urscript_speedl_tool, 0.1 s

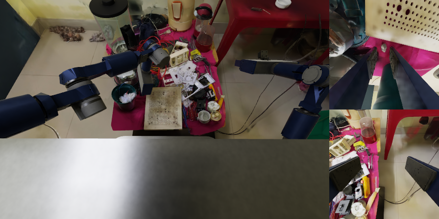R 371 502 454, -4 67 74, 100 4 1, 86. L -131 681 413, -24 97 -5, 23 0 -97, 24. Base. Head 0 66. Camera 723, 0 91 41, 100 0 0

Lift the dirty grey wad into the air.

speedl(in_tool([0.000, 0.000, 0.000, 0.00, 0.00, 0.00]), a=5) # right
rq_move(0) # right
speedl(in_tool([-0.004, 0.009, 0.025, 0.00, 0.00, 0.00]), a=5) # left
rq_move(185) # left
set_base([0.000, 0.000, 0.00])
set_head([0.00, 0.00])
